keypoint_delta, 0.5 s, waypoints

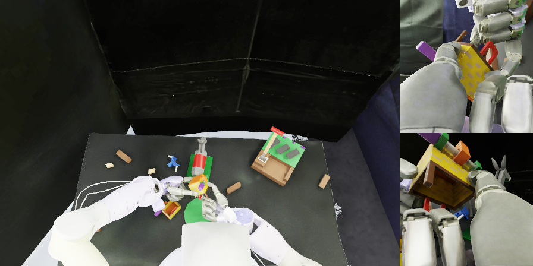R 20 1132 355, -49 -55 68, 83 -53 17, 48, tips -46 -74 198, -43 -132 196, -18 -81 94, 4 -77 91, 19 -89 78. L -5 1134 335, 91 10 -40, 19 75 63, 66, tips -52 65 198, -52 145 197, -19 77 97, 5 76 97, 19 85 80. Camera 1285, 1 88 48, 100 -1 0

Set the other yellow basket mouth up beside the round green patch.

R500500499514491502485510497 L500501500504514512496484487t496492500i497507499
